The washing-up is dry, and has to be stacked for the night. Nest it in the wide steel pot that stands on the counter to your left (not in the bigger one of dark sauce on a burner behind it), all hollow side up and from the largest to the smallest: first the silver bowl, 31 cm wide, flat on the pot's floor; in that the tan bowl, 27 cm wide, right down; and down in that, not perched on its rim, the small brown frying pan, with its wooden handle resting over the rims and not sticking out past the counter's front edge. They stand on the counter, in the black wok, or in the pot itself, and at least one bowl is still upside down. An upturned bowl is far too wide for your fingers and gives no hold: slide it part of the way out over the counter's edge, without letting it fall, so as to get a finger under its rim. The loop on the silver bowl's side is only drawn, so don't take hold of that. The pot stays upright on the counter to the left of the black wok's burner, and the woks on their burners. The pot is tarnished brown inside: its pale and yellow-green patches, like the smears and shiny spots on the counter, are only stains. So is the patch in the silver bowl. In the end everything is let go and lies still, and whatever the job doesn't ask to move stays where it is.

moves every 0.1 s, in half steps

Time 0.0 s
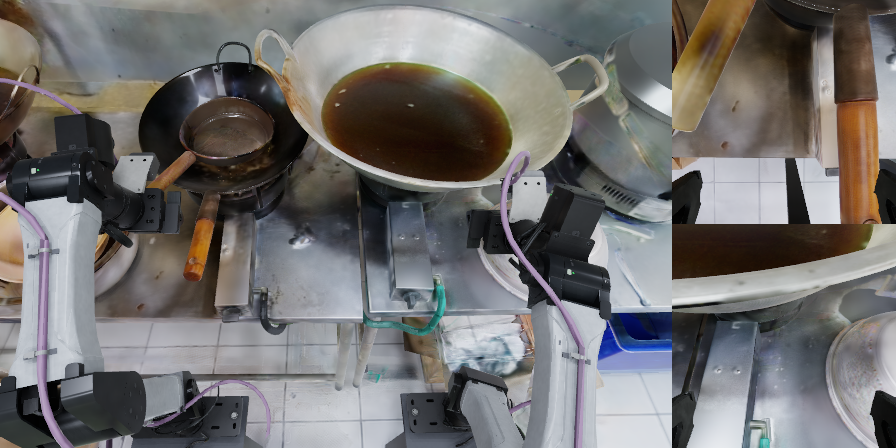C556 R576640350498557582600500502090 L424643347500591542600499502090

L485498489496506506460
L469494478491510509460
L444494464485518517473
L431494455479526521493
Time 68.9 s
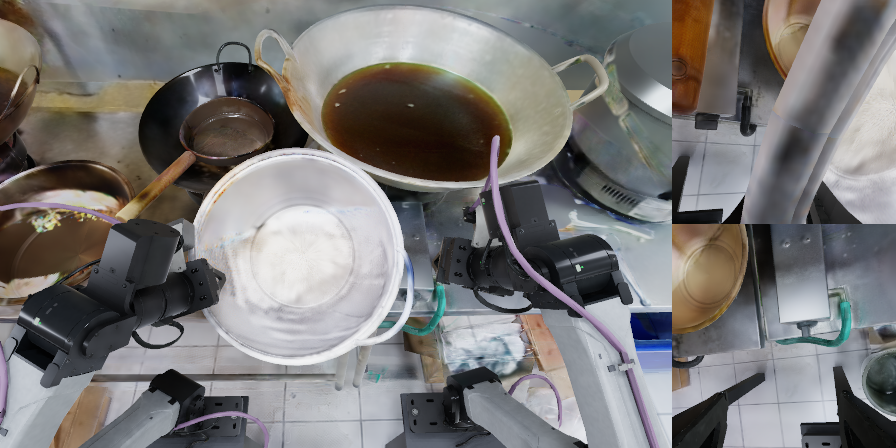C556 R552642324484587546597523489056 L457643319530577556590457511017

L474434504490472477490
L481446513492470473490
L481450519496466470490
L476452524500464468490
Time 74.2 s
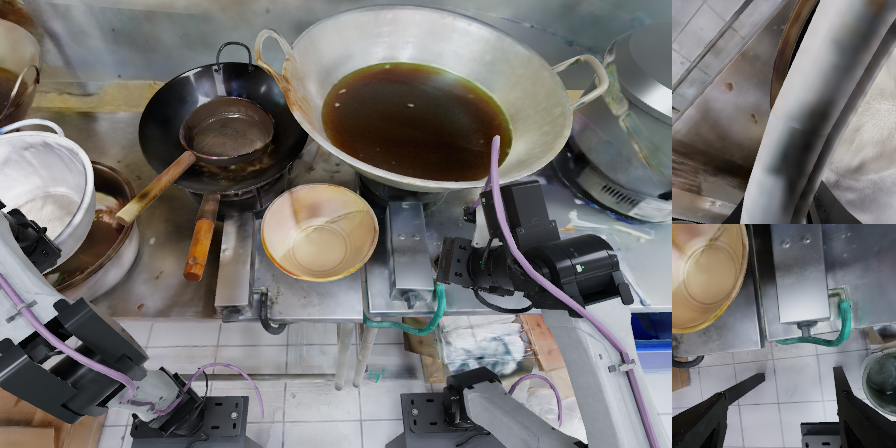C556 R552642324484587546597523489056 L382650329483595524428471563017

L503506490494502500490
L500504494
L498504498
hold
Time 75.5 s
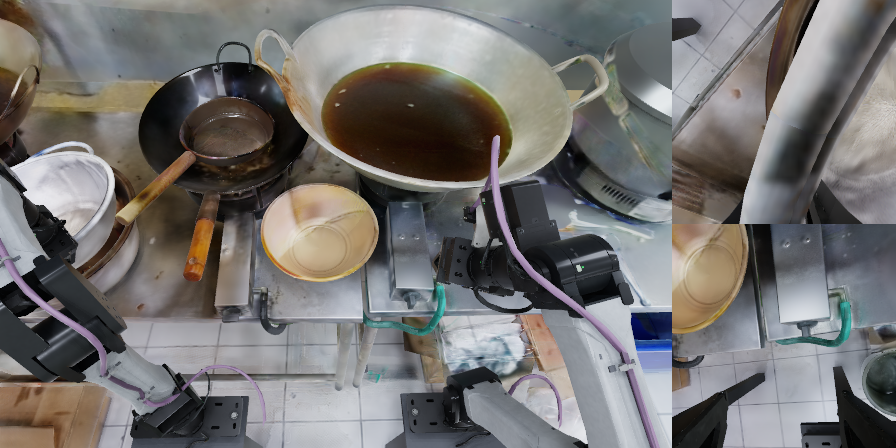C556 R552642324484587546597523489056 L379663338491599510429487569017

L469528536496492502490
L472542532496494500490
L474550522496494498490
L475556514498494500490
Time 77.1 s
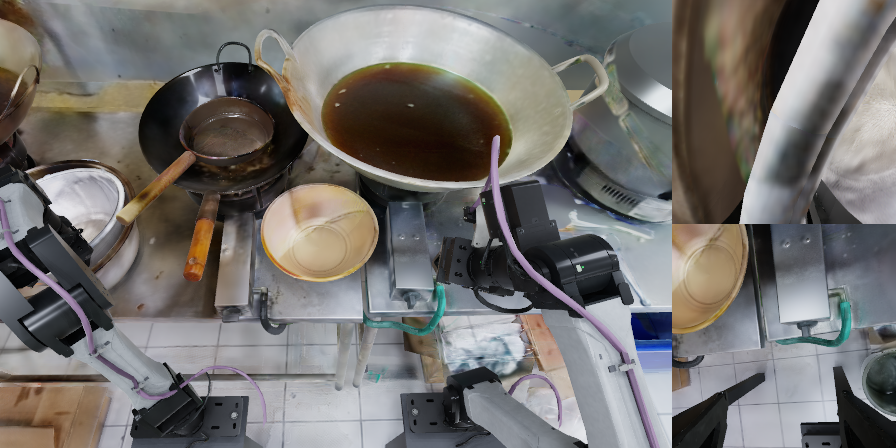C556 R552642324484587546597523489056 L373684346492599508428489569017

L499516488
L499512488
L499510488496494498490
L499510488496494498490
L499510488496494498490
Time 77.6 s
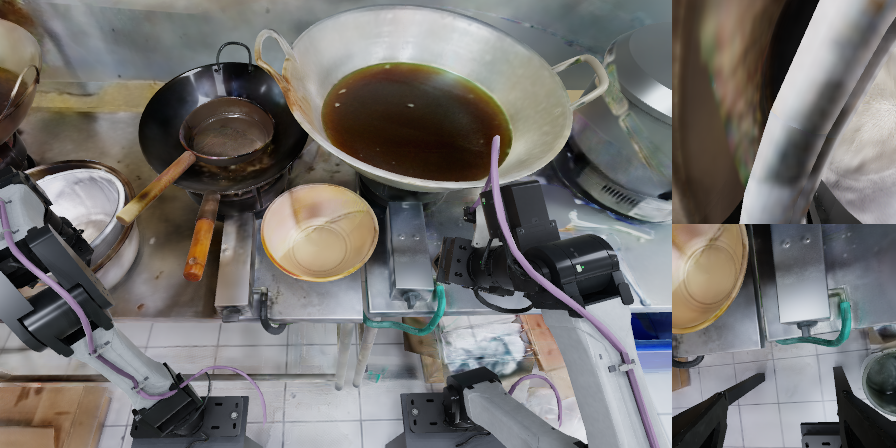C556 R552642324484587546597523489056 L373685346492599508428489569017

L499510488
L501508488
L501504492
L500500496
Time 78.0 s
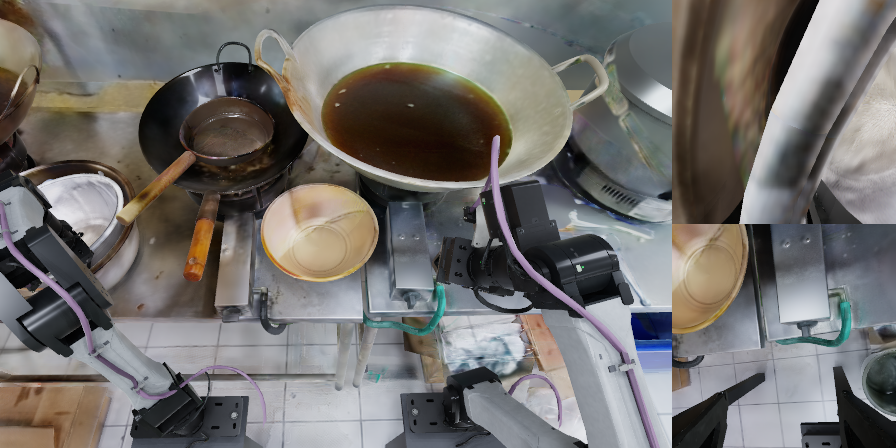C556 R552642324484587546597523489056 L373686345493600506426491567017

hold
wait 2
L500498498500502500520
L500498500500502500520
L502498498500502500517
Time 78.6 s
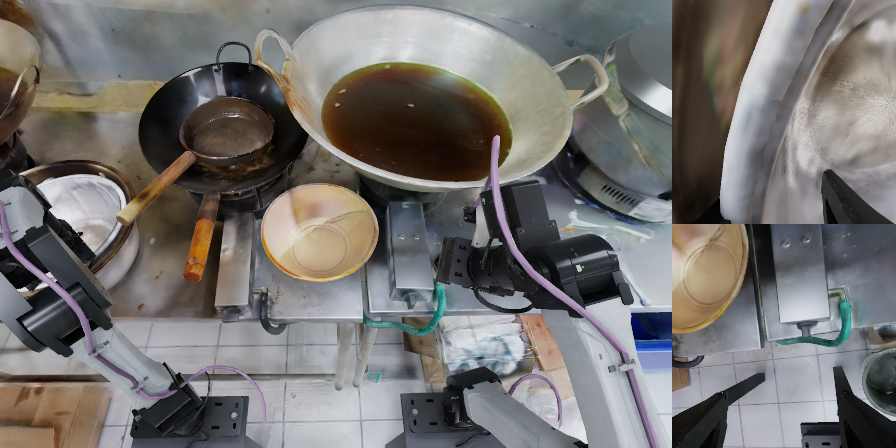C556 R552642324484587546597523489056 L372686346492599507426489567035

L506500494
L509500493
L508500495
L506494494
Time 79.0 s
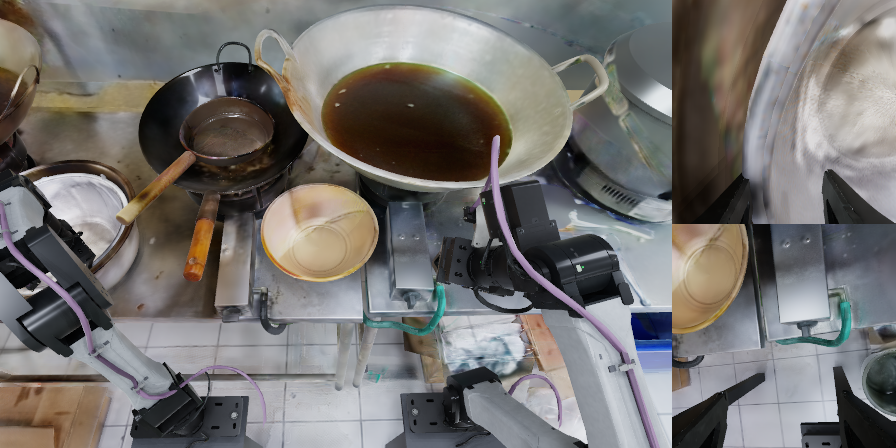C556 R552642324484587546597523489056 L372686346492599507426489567035

L504490496
L504476498
L504462498
L506440498
L511426493
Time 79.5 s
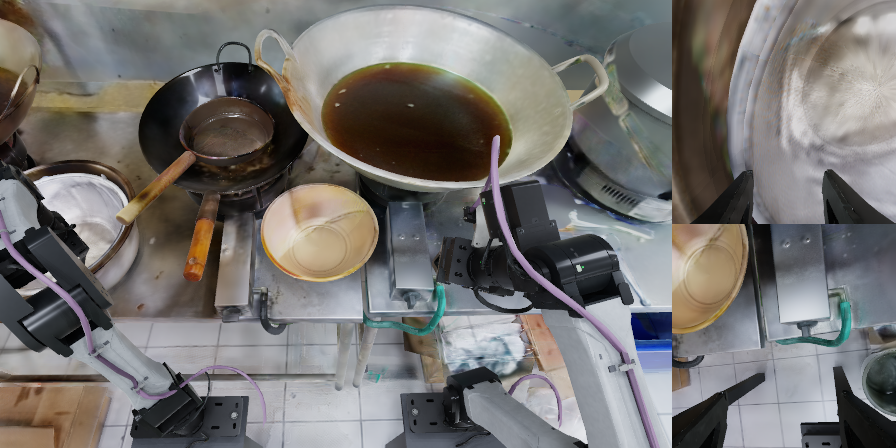C556 R552642324484587546597523489056 L370681347490599509427486567035

L536416478496506496500
L555408466496510496500
L584402452498518498500
L600394449502524500500
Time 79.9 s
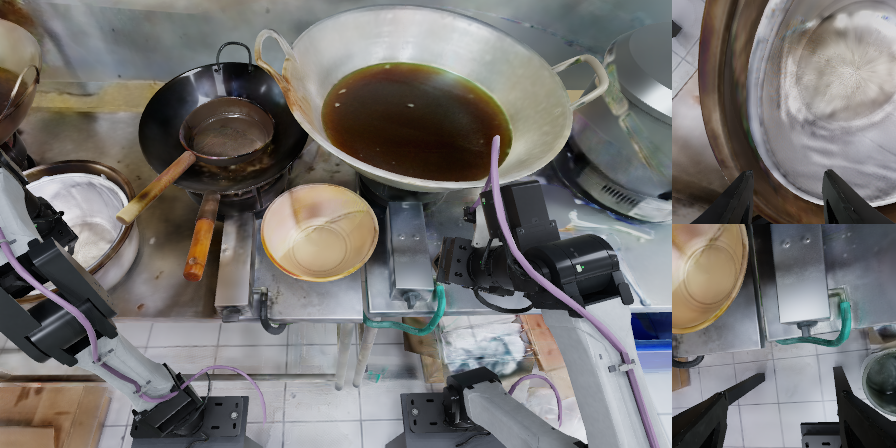C556 R552642324484587546597523489056 L375664345486598514430481569035

L616398448504532502500
L622408448506534504500
L629424455508538503500
L633436461508540503500
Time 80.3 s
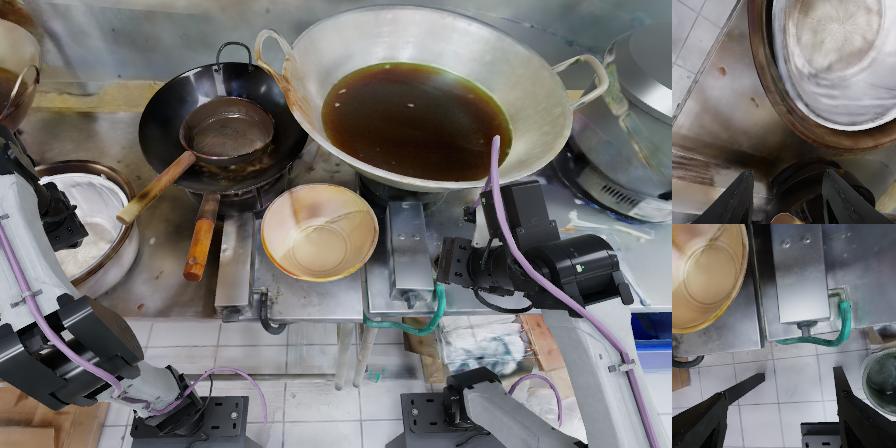C556 R552642324484587546597523489056 L392645339481595526445468577035

L624462473504540498500
L613480484502536494500
L601492491500534494500
L598500497499534492500
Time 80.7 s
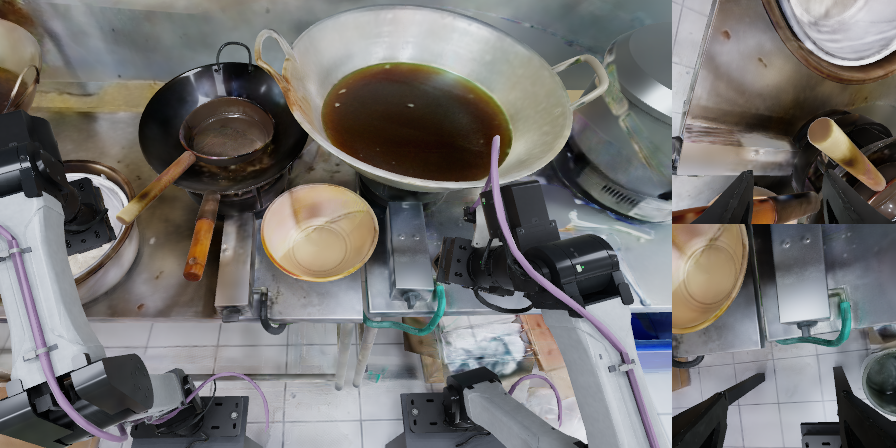C556 R552642324484587546597523489056 L407638337483592534460462583035

L598500499501534492500
L594502501501530492500
L594510503501530492500
L596514507499530492500
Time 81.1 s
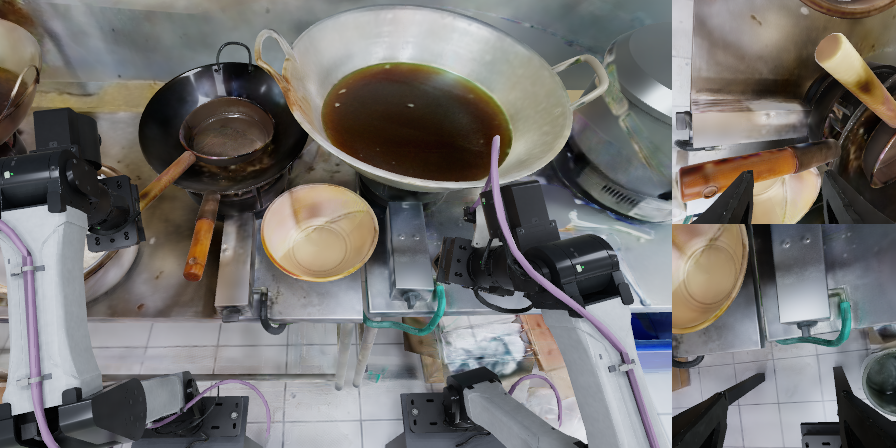C556 R552642324484587546597523489056 L423636339492591541479458589035

L594518509499530492500
L591520514499528492500
L589526516498526494500
L591528518498526494500
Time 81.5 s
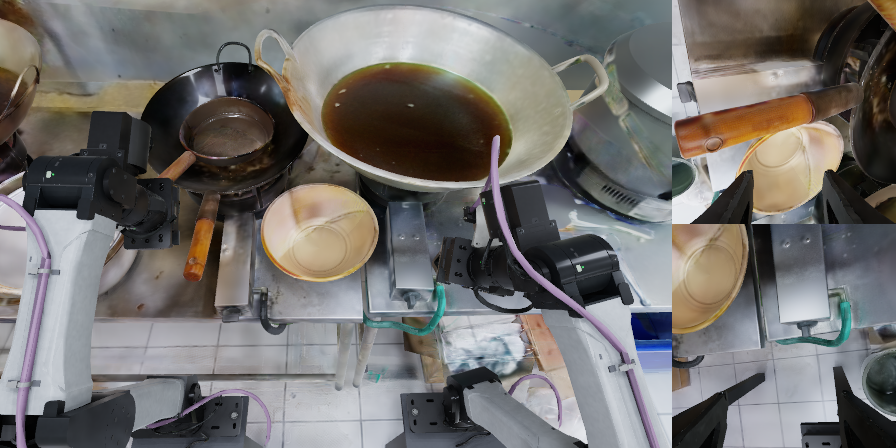C556 R552642324484587546597523489056 L438637341502591542495458591035

L563522514500516496500
L559528514498516498500
L565534517498518500500
L581542518496524500500
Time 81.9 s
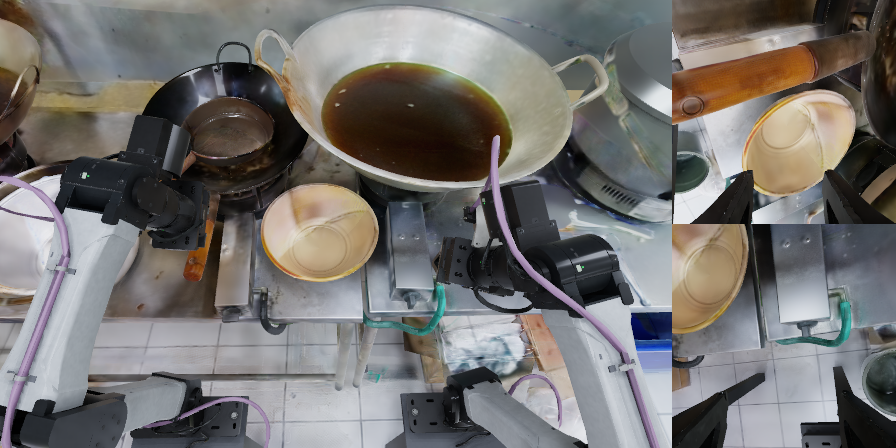C556 R552642324484587546597523489056 L447639342507590542504457590035

L561536516496516500500
L557544518496514500500
L563552518498516502500
L579560516496522504500
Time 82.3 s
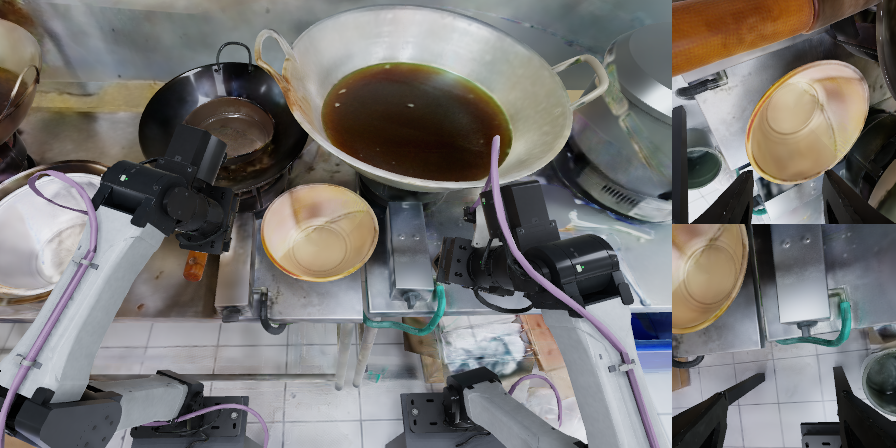C556 R552642324484587546597523489056 L459645343512590541517458589035

L561548516496516502500
L555552518498514502500
L555560514500516504500
L568574509498520504500
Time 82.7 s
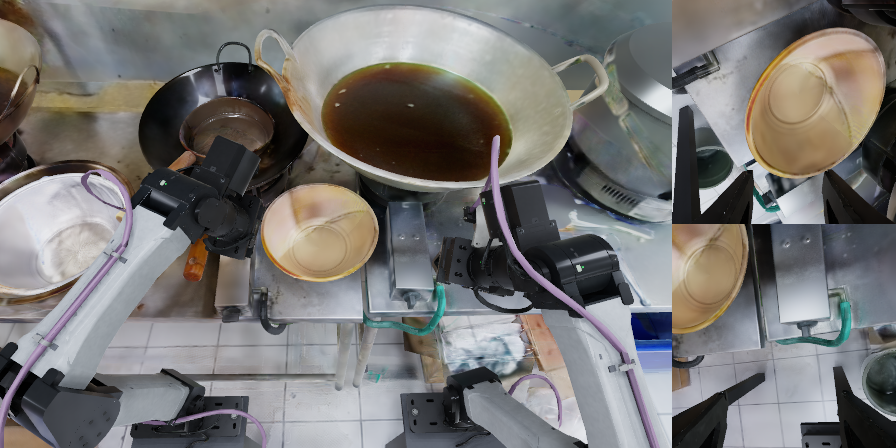C556 R552642324484587546597523489056 L468651345515591539527458587035

L555558510498516504500
L547564511498514504500
L543572509500514504500
L546586501498516504500
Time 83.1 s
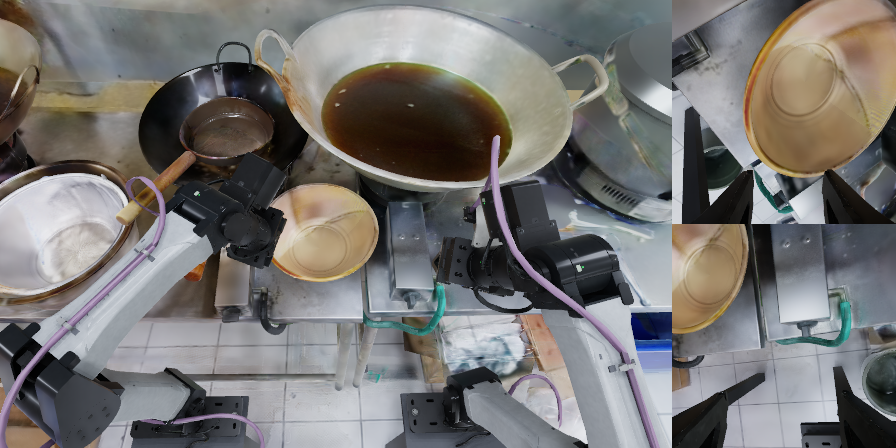C556 R552642324484587546597523489056 L475660345517591538534458584035

L538572503496512504500
L528562506498510502500
L520556505500508502500
L516560497498508504500
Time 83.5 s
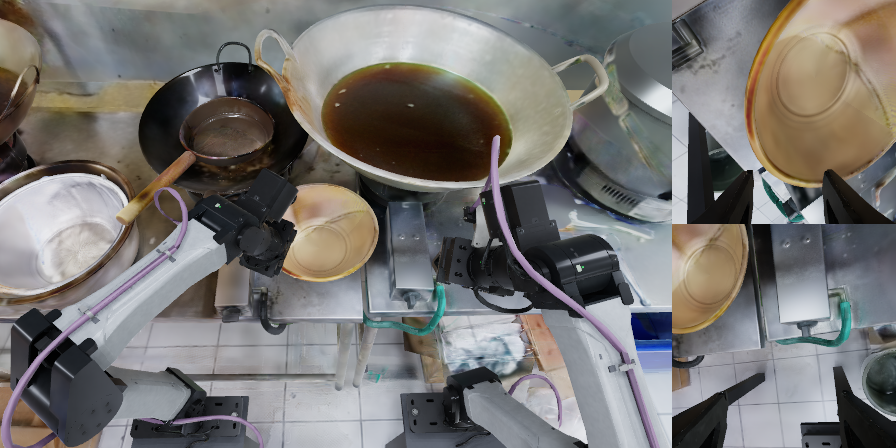C556 R552642324484587546597523489056 L479667346518591537537459583035

L514554495496508504500
L514546497496506504500
L510544497496506504500
L508544495496506504500
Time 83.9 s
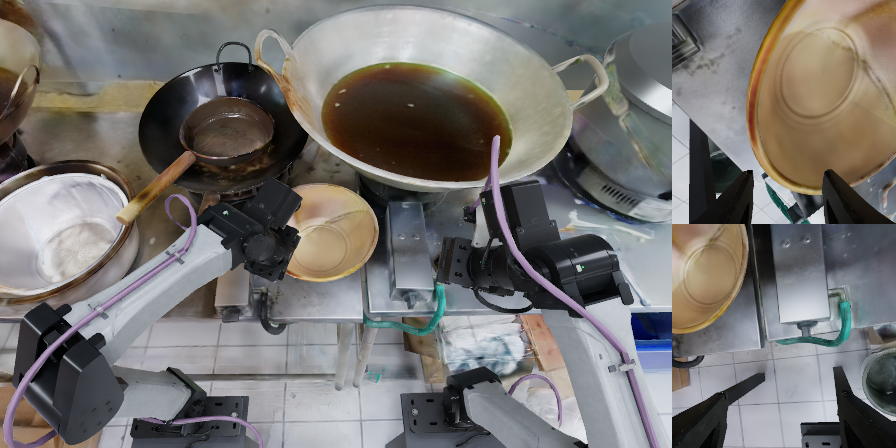C556 R552642324484587546597523489056 L480672346519591537539459582035

L507542492494506504500
L507542492494506504500
L509540491494506504500
L507538490494506504500
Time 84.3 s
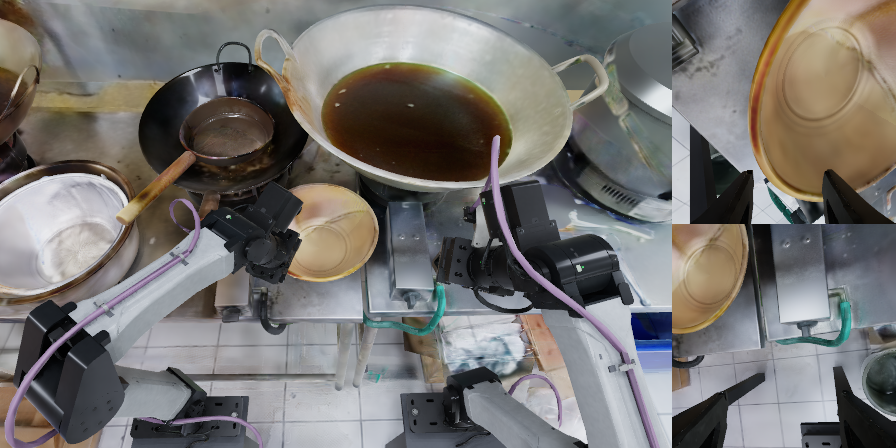C556 R552642324484587546597523489056 L480675346519591537539459582035

L507532490494506504500
L505528490494504504500
L505526490494504504500
L505526488492504503500
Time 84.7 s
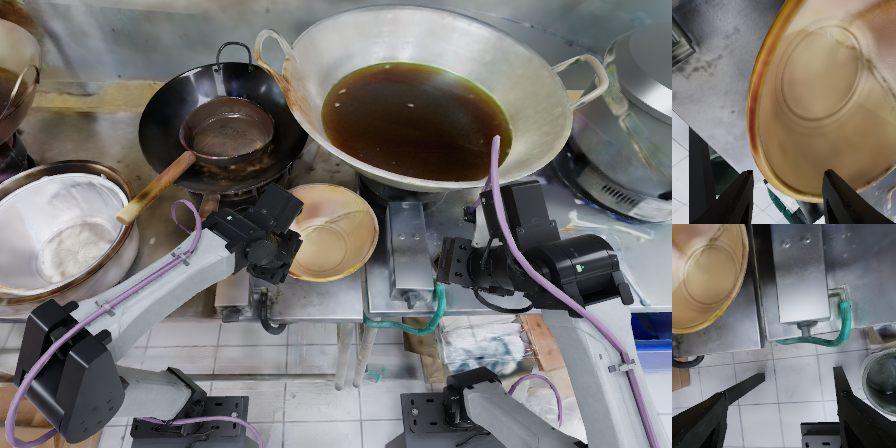C556 R552642324484587546597523489056 L481676346519591537540458582035

L503528488492504503500
L503524488494504504500
L503514492
L504504496
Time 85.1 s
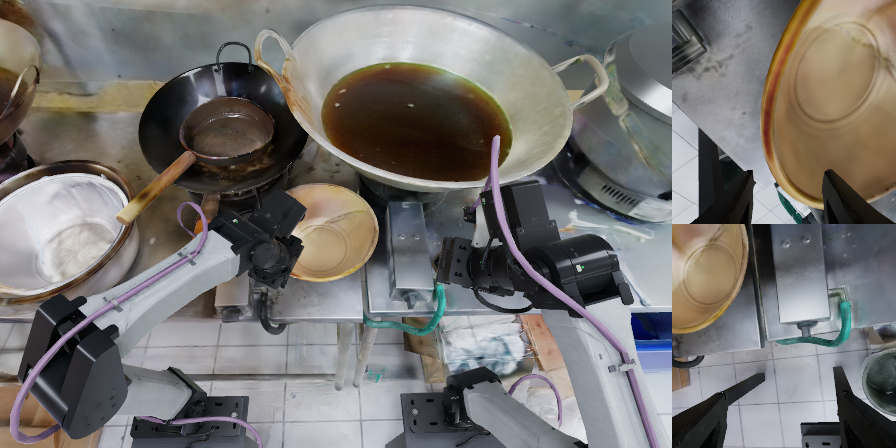C556 R552642324484587546597523489056 L481679344518592534542461582035

hold
hold
hold
hold
L502512504500500498519
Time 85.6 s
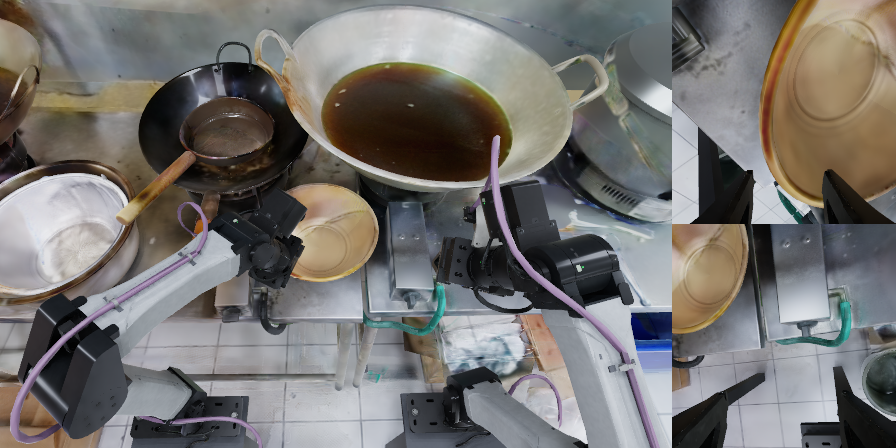C556 R552642324484587546597523489056 L481679345518592534542461582040

L503526508502500494519
L507548515502500494510
L510558523504500494500
L516556531504498494500
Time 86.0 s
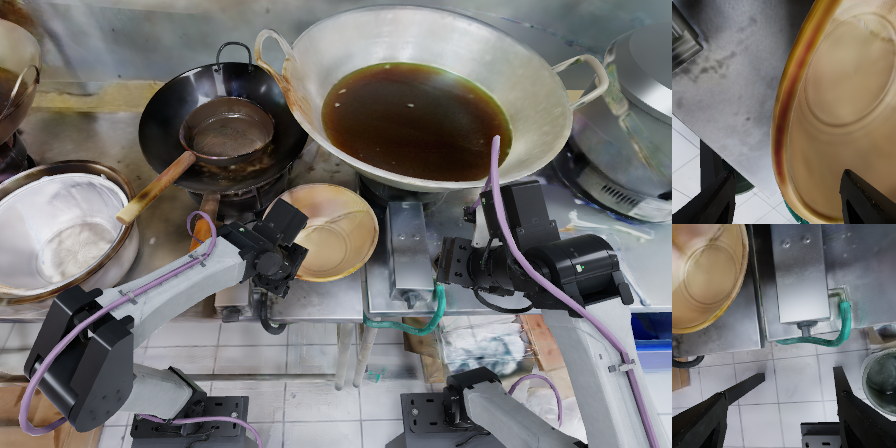C556 R552642324484587546597523489056 L482688345520592533543462582054

L515546537506498494500
L515534537507498492500
L510518529506498494500
L506514523506498494500
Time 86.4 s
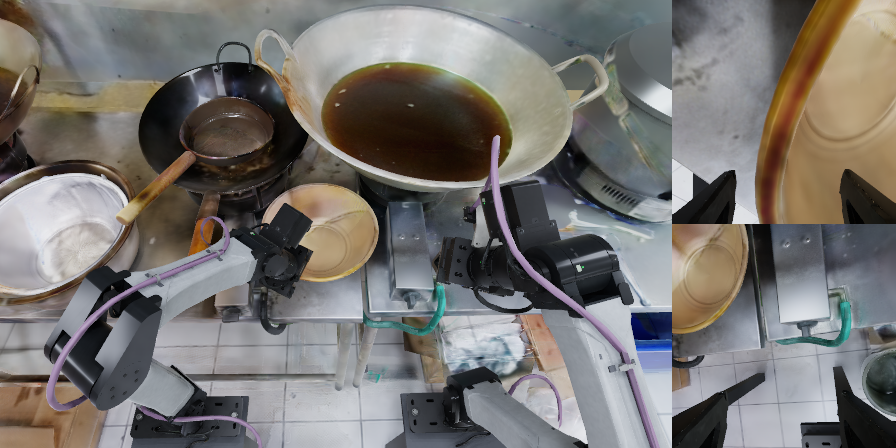C556 R552642324484587546597523489056 L484694348521592534542460582054

L505512518506498496500
L503518516
L501518516
L501516516
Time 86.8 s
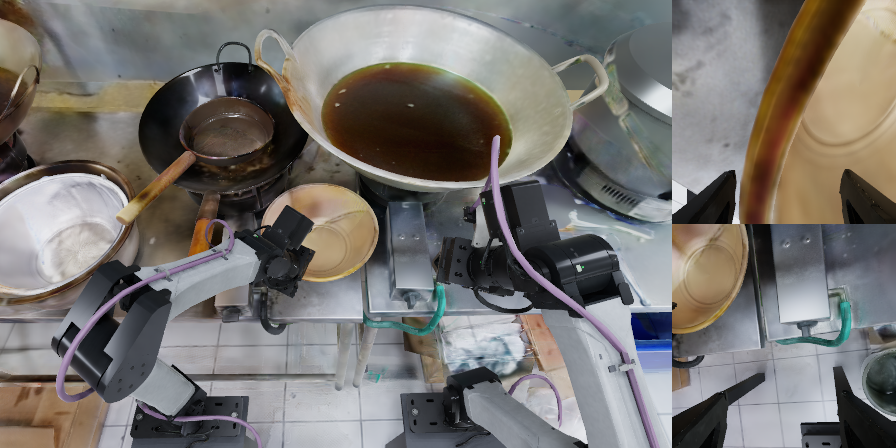C556 R552642324484587546597523489056 L486697350522591535542459581054

L501514514
L499516514
L497514512
L495508510
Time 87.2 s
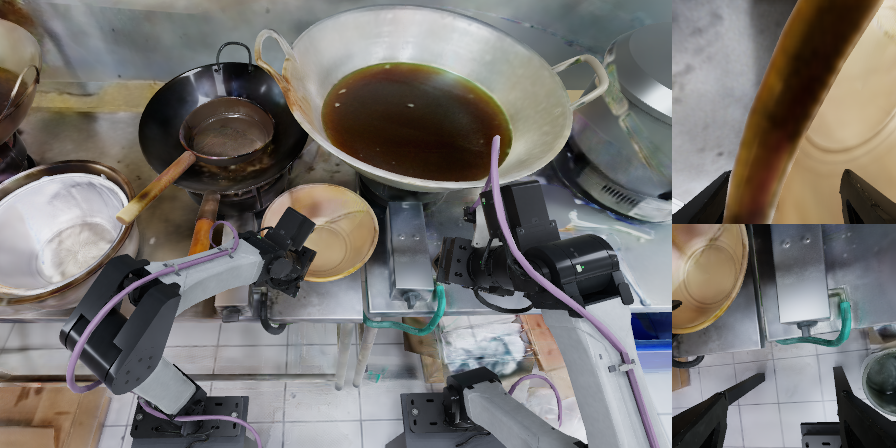C556 R552642324484587546597523489056 L486699351522591535542459581054

L495502508
L494500506
L494500504
L494500504
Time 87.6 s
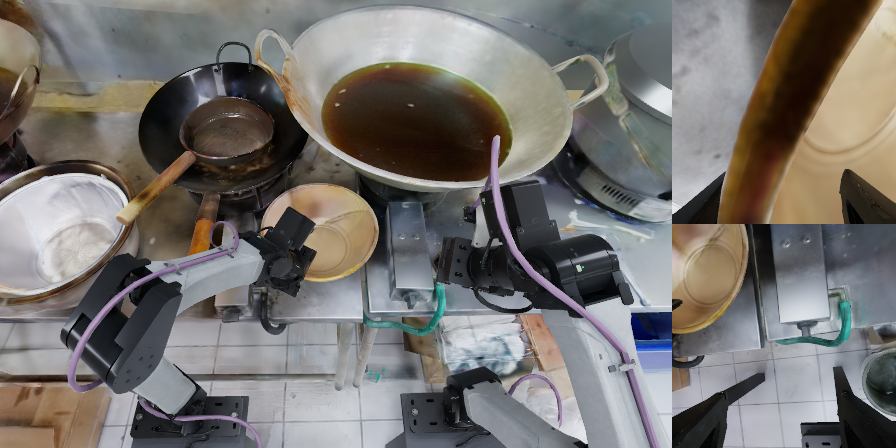C556 R552642324484587546597523489056 L486699351522591536541458581054

L494500504
L496500502
hold
hold
hold
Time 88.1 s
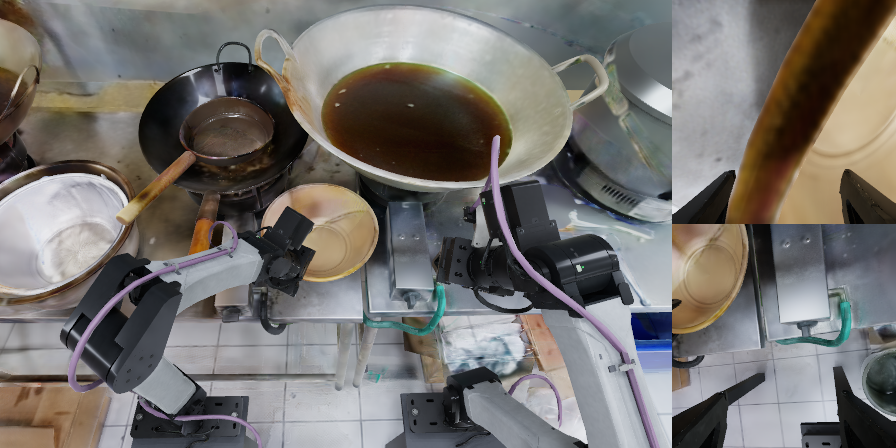C556 R552642324484587546597523489056 L486699352522591536541458581054

L500498502500500500460
L500498502500500500460
L500498500500500500465
L502496504500500500485
